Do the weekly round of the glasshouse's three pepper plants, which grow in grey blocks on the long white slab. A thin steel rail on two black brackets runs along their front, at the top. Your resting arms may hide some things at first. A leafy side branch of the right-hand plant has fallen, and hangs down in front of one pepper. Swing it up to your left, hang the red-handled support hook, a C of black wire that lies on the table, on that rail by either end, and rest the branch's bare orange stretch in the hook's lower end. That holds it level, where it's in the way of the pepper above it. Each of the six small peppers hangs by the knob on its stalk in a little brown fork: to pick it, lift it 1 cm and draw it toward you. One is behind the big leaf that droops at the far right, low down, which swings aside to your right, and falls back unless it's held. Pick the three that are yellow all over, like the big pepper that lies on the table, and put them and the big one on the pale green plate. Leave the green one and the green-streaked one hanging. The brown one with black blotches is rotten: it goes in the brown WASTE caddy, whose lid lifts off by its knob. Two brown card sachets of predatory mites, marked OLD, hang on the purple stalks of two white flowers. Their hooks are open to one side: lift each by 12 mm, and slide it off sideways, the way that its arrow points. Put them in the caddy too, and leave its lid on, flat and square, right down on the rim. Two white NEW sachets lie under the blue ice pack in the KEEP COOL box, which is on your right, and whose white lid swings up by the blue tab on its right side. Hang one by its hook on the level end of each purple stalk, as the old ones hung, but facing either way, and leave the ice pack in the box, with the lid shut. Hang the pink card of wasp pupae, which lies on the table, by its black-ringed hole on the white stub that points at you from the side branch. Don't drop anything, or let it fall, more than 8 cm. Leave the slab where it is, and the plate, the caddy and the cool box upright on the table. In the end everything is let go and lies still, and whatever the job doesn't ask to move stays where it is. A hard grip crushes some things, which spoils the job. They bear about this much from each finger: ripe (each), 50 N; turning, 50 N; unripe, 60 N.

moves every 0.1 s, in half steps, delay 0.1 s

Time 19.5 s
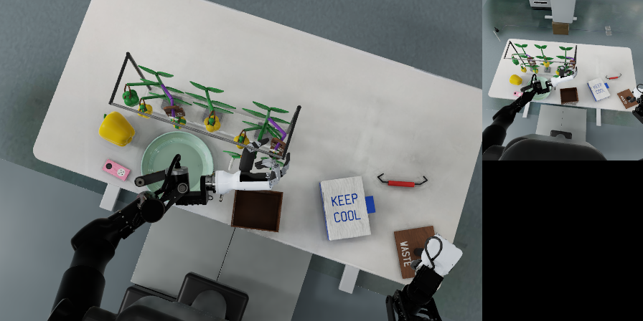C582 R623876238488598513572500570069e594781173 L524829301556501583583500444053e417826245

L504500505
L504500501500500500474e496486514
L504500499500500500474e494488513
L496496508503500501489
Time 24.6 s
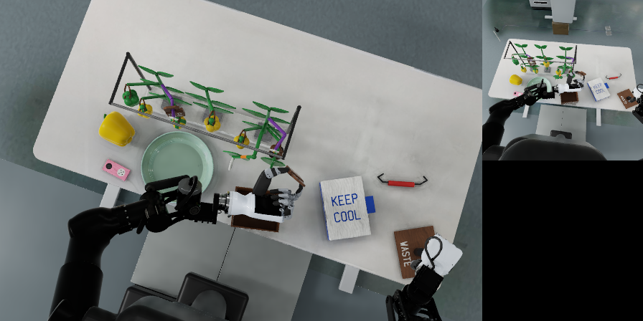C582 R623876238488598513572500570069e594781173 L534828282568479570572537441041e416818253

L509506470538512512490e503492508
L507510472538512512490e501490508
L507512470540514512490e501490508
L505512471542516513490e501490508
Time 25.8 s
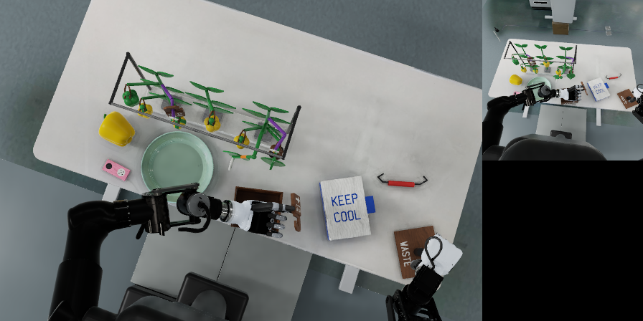C582 R623876238488598513572500570069e594781173 L535841264593464506537593492041e417812257

L491526486553520512490e501486510
L490524489554520511490e501486508
L489524493554522511490e501486508
L488524496552522510490e503486509
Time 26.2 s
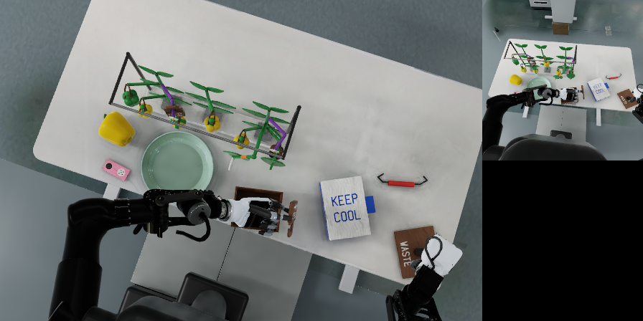C582 R623876238488598513572500570069e594781173 L532848261595476479529592525041e417810259

L487524498554524509490e501484510
L487522500556524508490e503484508
L488520502554524509490e503486508
L487518505554524509490e503486508
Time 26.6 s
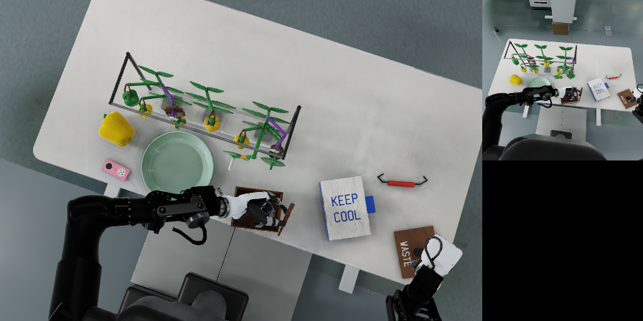C582 R623876238488598513572500570070e594781173 L529854260590496456530578555041e418807261

L486516507554524509490e501484508
L487514511553524507490e503484508
L489512512553526507490e503484508
L489510512551526508490e503484508
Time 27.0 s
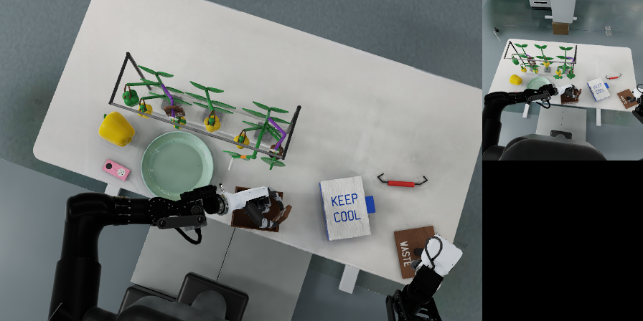C582 R623876238488598513572500570070e594781173 L526858262580523444538553576041e418804262

L489508510551526506490e503484508
L489506512551526506490e500484506
L492502513550526504490e500486506
L491502511548526505490e502484506
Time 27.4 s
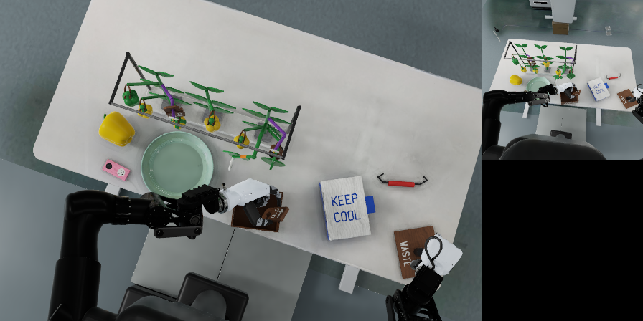C582 R623876238488598513572500570070e594781173 L524861264566549443552524582041e418801264

L491500511548526505490e502484506
L494496513547526503490e502486506
L495498510546526503490e502486506
L494496508544526504490e502486506
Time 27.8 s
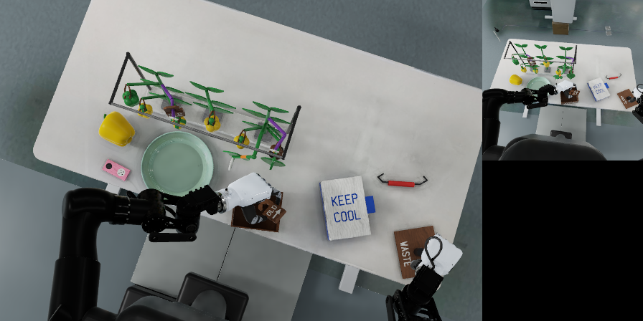C582 R623876238488598513572500570070e594781173 L522861266554570453568498573041e418798265

L496494508541526503490e501486504
L496494508541524503490e499486504
L496494506539524502490e501486504
L497492503537524502490e499486504
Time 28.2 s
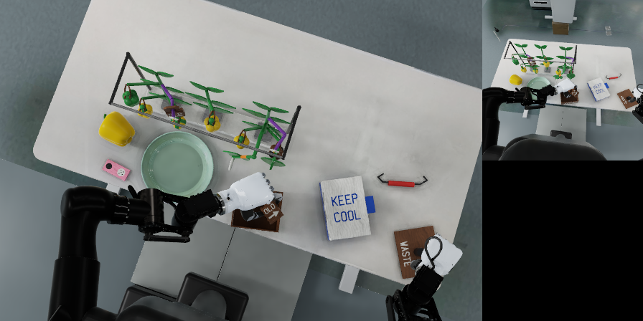C582 R623876238488598513572500570070e594781173 L520861267544584468581479555041e419796265

L497492503537524502490e499488504
L498494501534524501490e501488504
L498494501532522502490e501488504
L497492499530520502490e501488504
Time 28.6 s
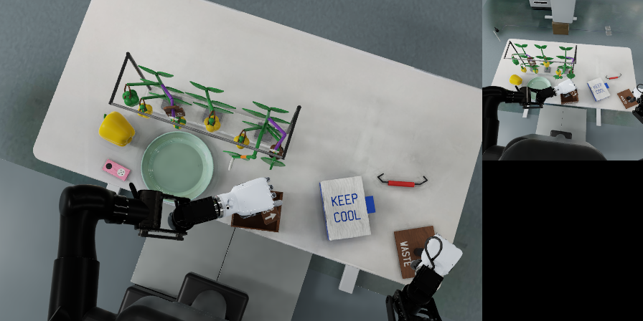C582 R623876238488598513572500570070e594781173 L519860267538591484589469533041e419794266

L497492499528520501490e499490503
L497494499528520501490e499490503
L497496499525518500490e501490502
L499494496522516501490e501492502
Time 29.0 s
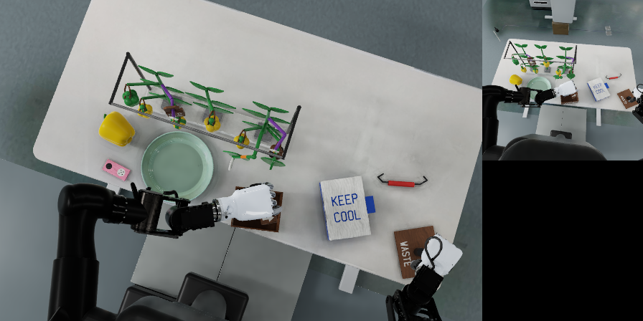C582 R623876238488598513572500570070e594781173 L519860266536593498593465512041e419792267

L499494498520514502490e501492502
L499494498517514500490e501492502
L499496496517512500490e501494502
L499496496515510499490e501494502
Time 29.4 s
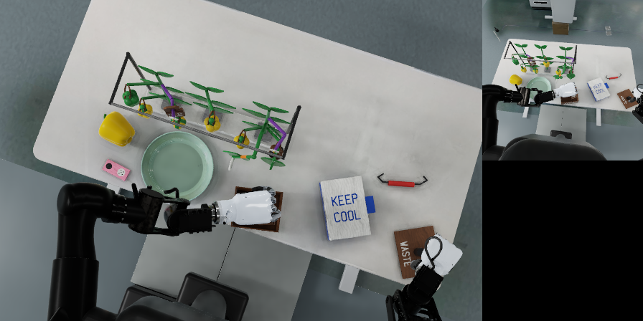C582 R623876238488598513572500570070e594781173 L518859265535593507594465497041e419790267

L499498498511510501490e501494502
L500496500508508499490e500496500
L500496500506504500490e500496500
Le500498500
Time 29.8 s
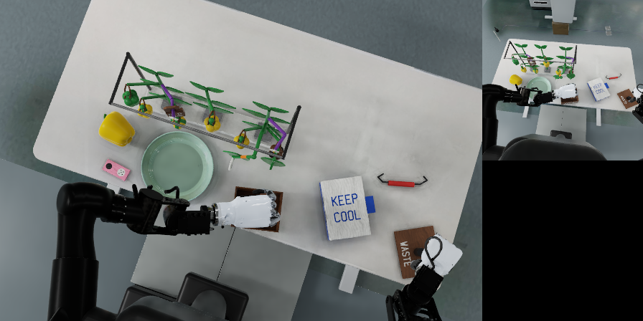C582 R623876238488598513572500570070e594781173 L518859264535593512593466489041e419790267

Le500498500
hold
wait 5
L501512502
L501524502
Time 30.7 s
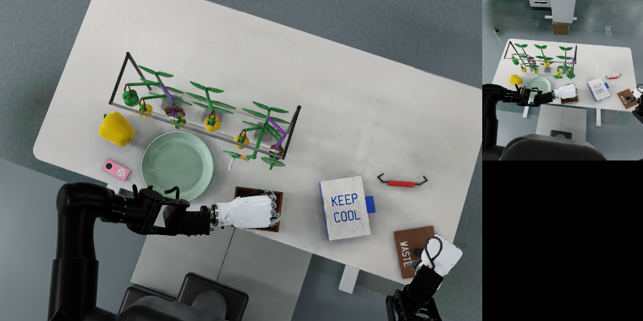C582 R623876238488598513572500570070e594781173 L518859265536593513593466488041e419790267

L499532498
L501532496
L501524496e519502500
L501524496e521500499
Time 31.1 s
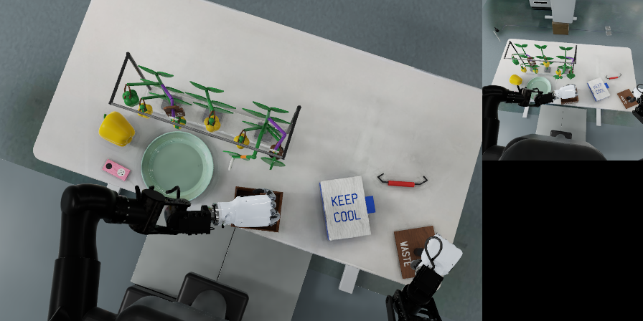C582 R623876238488598513572500570070e594781173 L517865265535593513593466488041e420793266

L506520498
L501528497
L501534496
L501524496
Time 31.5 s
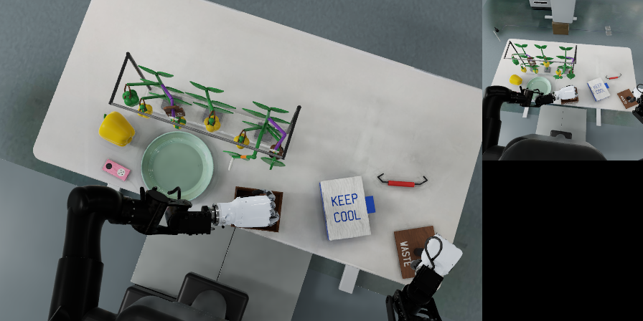C582 R623876238488598513572500570070e594781173 L518869265536593513593466488041e423795266

L501524496
L501528497e515514495
L501532496e516516492
L502526495
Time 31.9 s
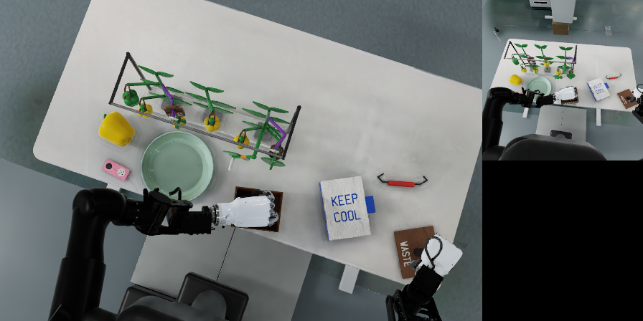C582 R623876238488598513572500570070e594781173 L518874265535593513593466488041e425798265

L501522496
L499514496500500500514
L501506496500502500513
L501502496500500500508
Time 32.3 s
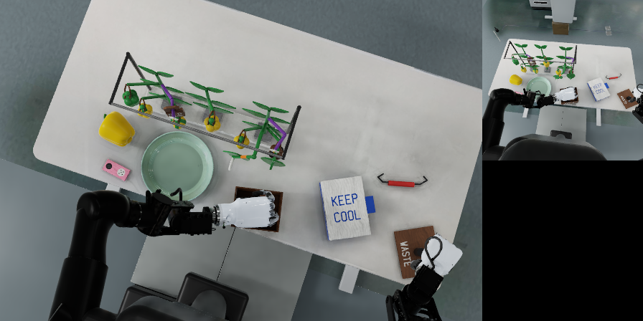C582 R623876238488598513572500570070e594781173 L518877265536592513593466488042e426800264

L499502496
L499502496
L499504498
L499490498500502500506
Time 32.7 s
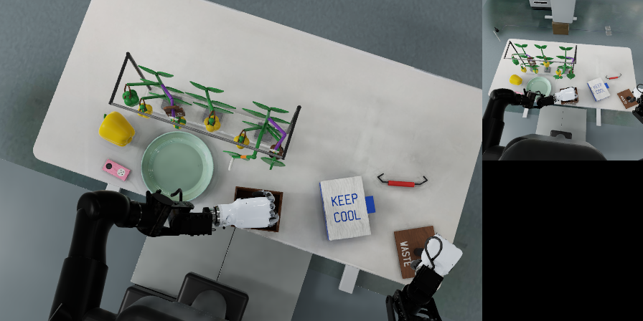C582 R623876238488598513572500570070e594781173 L518877265536592513593466488044e426800264

L499478498500500500506
L499470504500500500505
L502466506
L500466506
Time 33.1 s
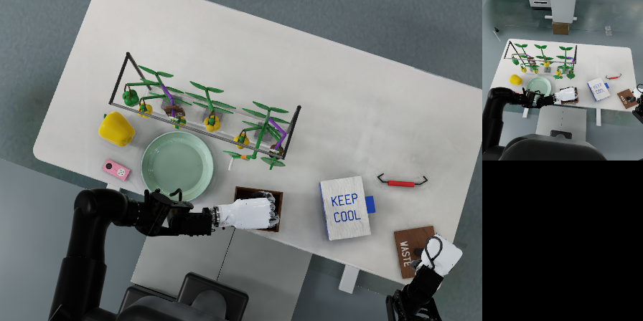C582 R623876238488598513572500570070e594781173 L518874264536593512593466487047e425797265

L501468504
L501468504
L501474504
L499484504
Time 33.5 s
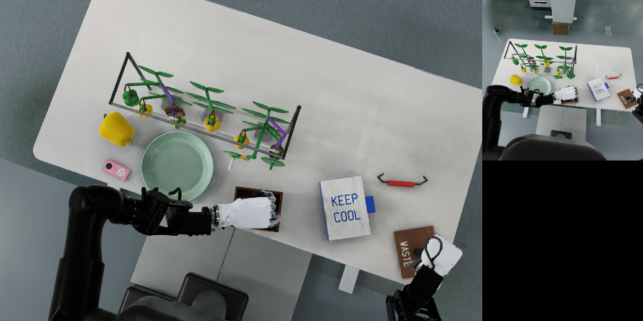C582 R623876238488598513572500570070e594781173 L518868264536593512593466487047e424793266

L499494504
hold
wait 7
L500500500497498499500e497502499
L501498497490492497500e495508498
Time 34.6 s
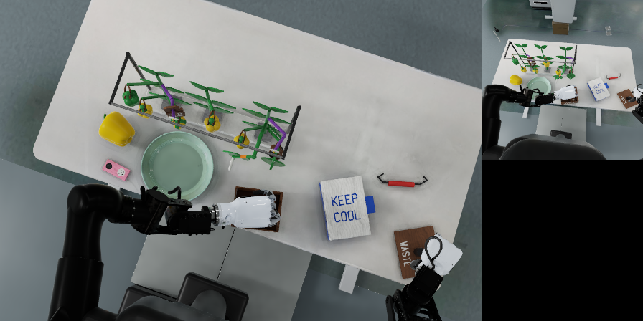C582 R623876238488598513572500570070e594781173 L518866265536592513593465488047e423792266

L504498494484486495500e490516497
L503496490475482494500e485522494
L503498490466476493500e480528492
L501498491459470491500e475534489
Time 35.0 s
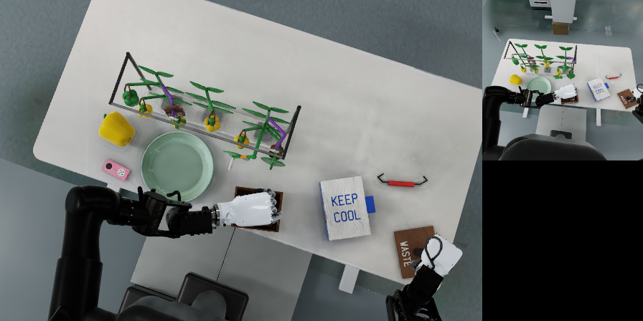C582 R623876238488598513572500570070e594781173 L520864264539592504592461504047e421795266

L497498491452466489500e470540485
L494498494447462488500e464542481
L489498498443460488500e463544477
L484498497437460488500e459546472
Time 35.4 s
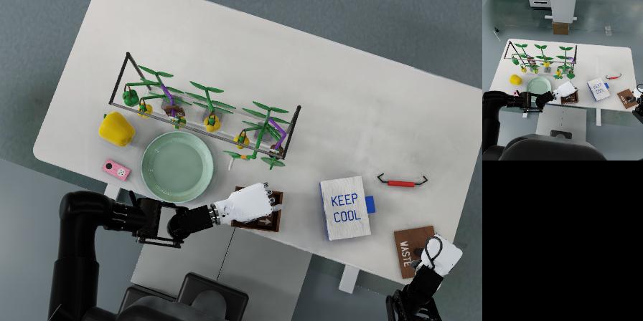C582 R623876238488598513572500570070e594781173 L520862264550585483582461542047e415803262

L479500501434458487500e455546467
L474500505432456485500e454546463
L467500509429456484500e452544457
L462498511428458482500e450540454
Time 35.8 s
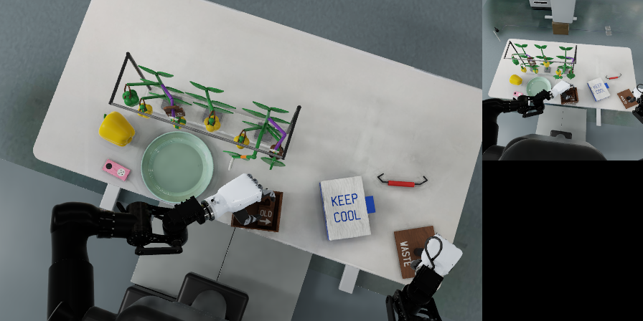C582 R623876238488598513572500570070e594781173 L517858267568564464558482579047e407812256

L455498511430460482500e449538450
L452496514432460481500e450534447
L446496516433460478500e452528445
L443492519437462477500e453524442
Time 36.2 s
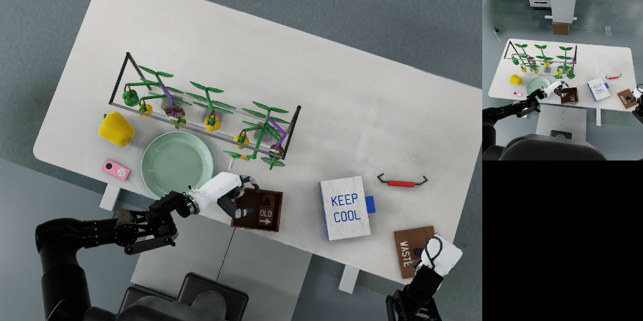C582 R623876238488598513572500570070e594781173 L509855272587532463531520593047e397819246

L439490521443464475500e453520442
L437490519447466476500e455514443
L434486523452468476500e458510445
L434484523456472477500e462506445
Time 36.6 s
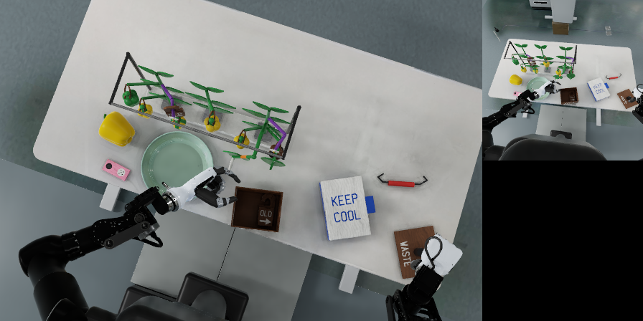C582 R623876238488598513572500570070e594781173 L497850279598501482515553584047e388822235

L436486518461474478500e465502448
L439486514465476478500e469498452
L442486516472478480500e472496457
L448486514477482482500e476494462
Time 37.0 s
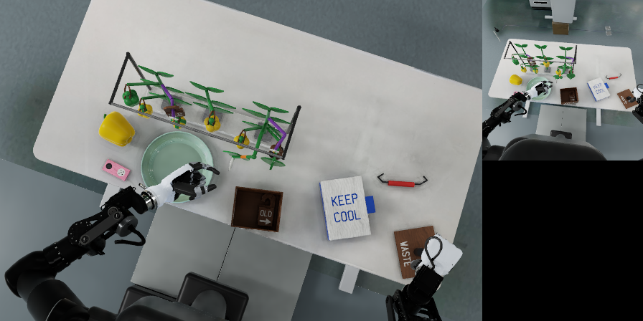C582 R623876238488598513572500570070e594781173 L484844284598481503512571569048e382823226

L456488509480486486500e481494469
L464490506486488490500e485494475
L473494503489492493500e489496480
L485498501494496496500e494498489
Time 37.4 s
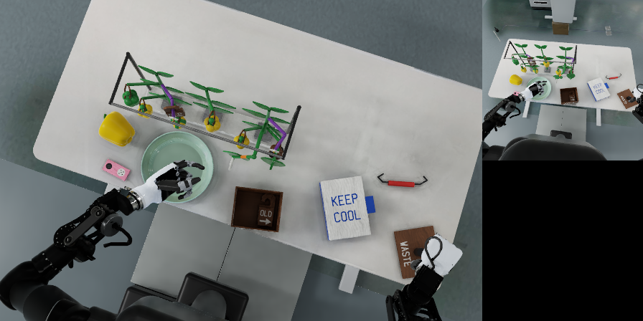C582 R623876238488598513572500570070e594781173 L476841287595472516513578562048e378822220

L495502498e498500494
hold
hold
hold
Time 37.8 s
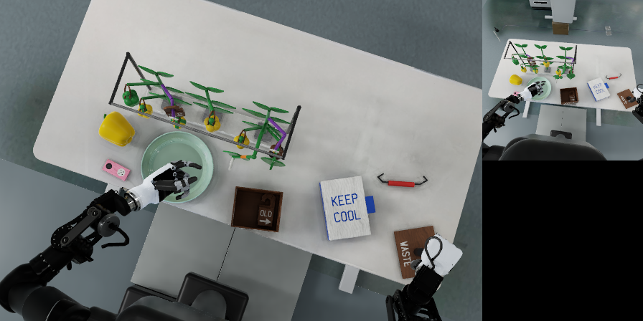C582 R623876238488598513572500570070e594781173 L474841287594471518513578561048e377821219

hold
L500500500497498499500e502502499
L503498501492498494500e504504499
L506496504485496488500e508508497
L507496508481494481500e512512498
L508494512475492477500e516514497
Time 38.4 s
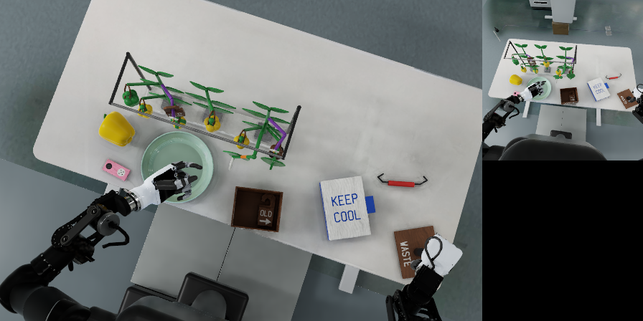C582 R623876238488598513572500570070e594781173 L475841288592467522517582555048e379823218

L508492516471490470500e520518495
L510488518467490465500e523520494
L509486520464488462500e525522493
L508484523460488457500e527522493
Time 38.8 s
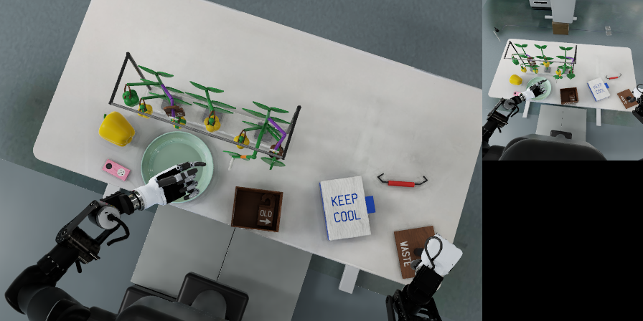C582 R623876238488598513572500570070e594781173 L476839291580453538533587537048e382826217

L505484526459488453500e530522494
L501480529458486451500e532522493
L498480532457486449500e535522492
L495482534458486447500e535522492
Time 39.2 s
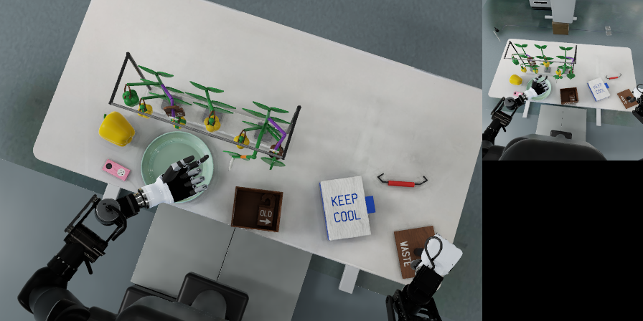C582 R623876238488598513572500570070e594781173 L476834297556444561561578515048e388830216

L489484536460486446500e535520492
L483486537462486445500e535518492
L479492539462486445500e535518492
L477498537465486448500e535516492
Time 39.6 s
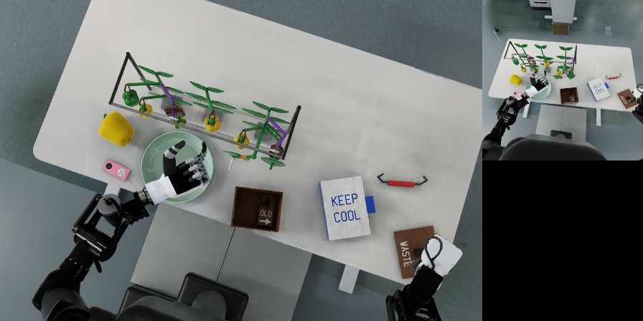C582 R623876238488598513572500570070e594781173 L472831305526449582587550504048e395834214

L476500534469488452500e533514493
L476504529472488455500e530512494
L479508526476488460500e526510495
L480510522478490467500e523508494
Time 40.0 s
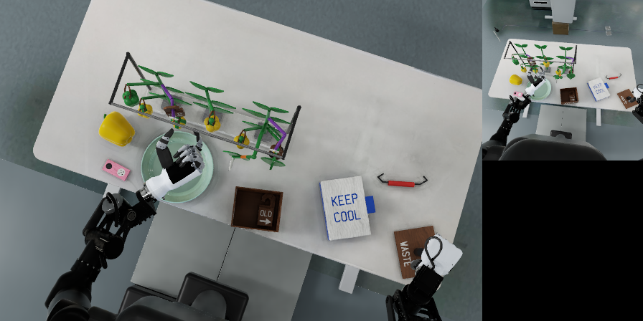C582 R623876238488598513572500570070e594781173 L467832312501464593598518505048e401836212

L482508517483492474500e520506495
L489508510488494479500e514504497
L494508506494496487500e508502499
Le504502501
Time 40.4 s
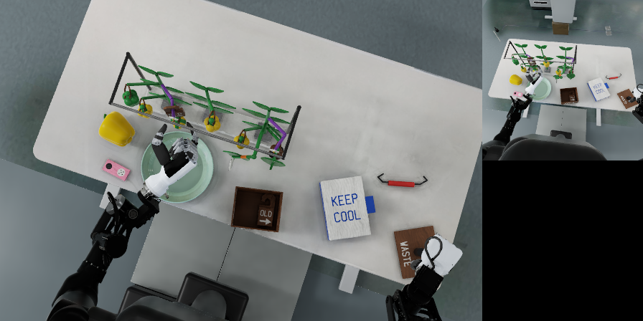C582 R623876238488598513572500570070e594781173 L463833315490475596599501510048e404838212

hold
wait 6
L498496511
L498494524
L496492525
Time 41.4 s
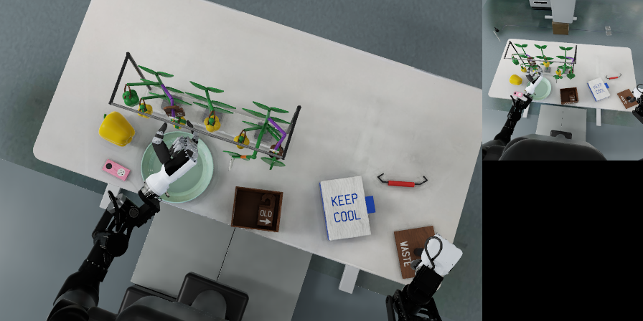C582 R623876238488598513572500570070e594781173 L463833317490476597599500510048e405837213

L497492522e476488534
L496492525e471484539
L491494524501500504495
L496496514501500502495
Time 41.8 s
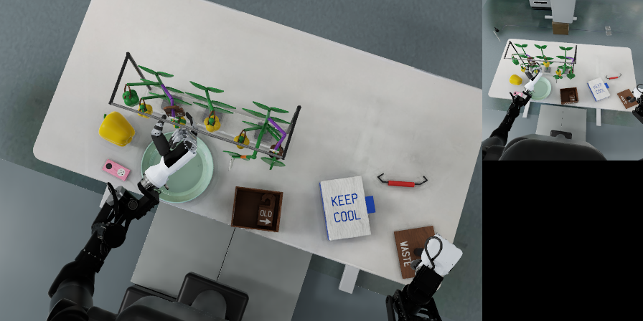C582 R623876238488598513572500570070e594781173 L462832321490476597599499510048e402836219

L499500504501500502477
L498500501501500502478
L500500500500500500488
L500500500500500500488
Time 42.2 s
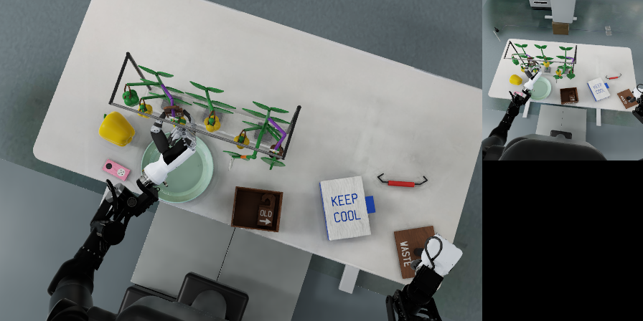C582 R623876238488598513572500570070e594781173 L462832322490476597599500510041e402835220

L500500500500500500489e491496505
hold
hold
L498488501
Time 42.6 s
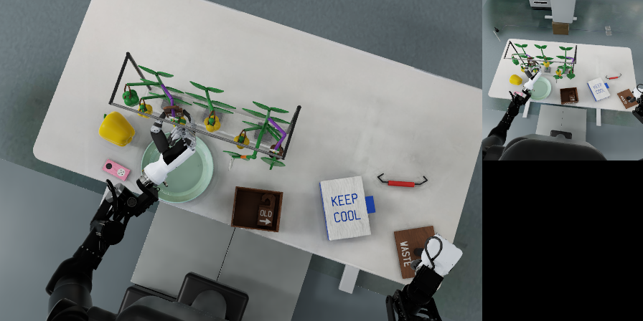C582 R623876238488598513572500570070e594781173 L462832322490476597599499510041e401835221

L496476499
L496482499e477490508
L489496498e475488507
L480498498
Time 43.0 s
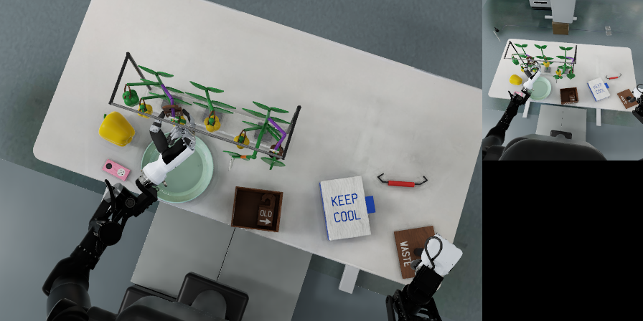C582 R623876238488598513572500570071e594781173 L462829322490476597599499510041e399834221

L480498498
L482500498
L484500497
L484502497
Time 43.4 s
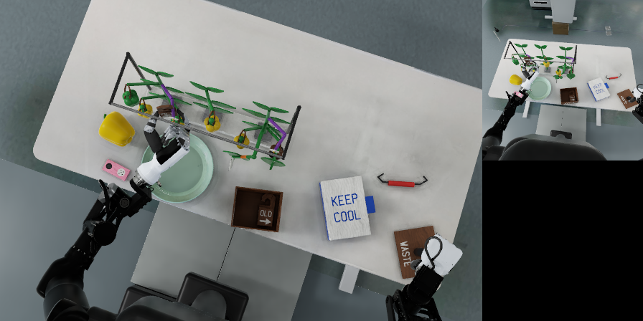C582 R623876238488598513572500570071e594781173 L458829322490476597599500510041e396833221

L485502499
L487502498
L489500498
L489500499
